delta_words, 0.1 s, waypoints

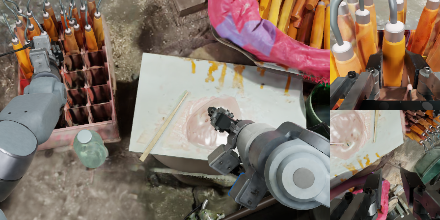R 103 753 361, -28 70 66, -80 -55 24, 25. L -359 1033 736, -21 45 87, 97 3 22, 27. Camera 1203, 0 90 44, 100 0 0

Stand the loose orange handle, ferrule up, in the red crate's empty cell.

R near 1 tipaway 0 open 1 L left 1 up 1 away 1 tipnear 1 close 10
